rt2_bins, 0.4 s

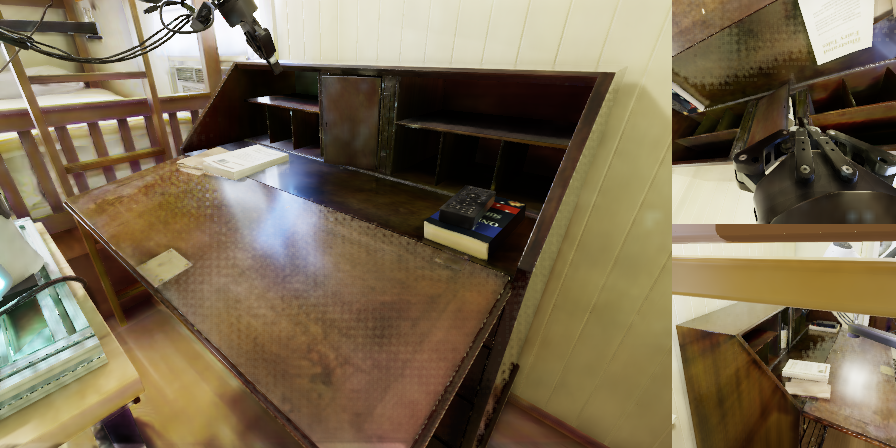R 604 28 249, 47 -23 -85, 36 93 -5, 0. Camera 68 -662 287, 64 60 -47, 68 -73 -1

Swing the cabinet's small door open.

0 149 123 120 128 119 120 255
